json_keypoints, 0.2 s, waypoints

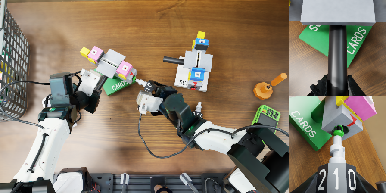R 320 18 98, 75 51 -41, 62 -34 71, 40. L 311 212 95, 57 -32 -76, -49 -87 0, 20. Camera 30 32 906, 30 1 -95, 0 -100 -1
{"right": {"points": [229.6, -43.3, 147.2, 301.5, 28.4, 76.5, 338.4, 8.1, 118.8]}, "left": {"points": [243.0, 250.6, 186.1, 301.1, 194.9, 94.9, 320.7, 229.8, 94.8]}}

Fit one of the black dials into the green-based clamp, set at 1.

{"right": {"points": [235.0, -39.4, 148.2, 312.1, 30.5, 84.5, 339.4, 15.0, 116.2]}, "left": {"points": [243.2, 250.7, 186.2, 302.7, 197.8, 94.9, 319.1, 227.0, 94.8]}}
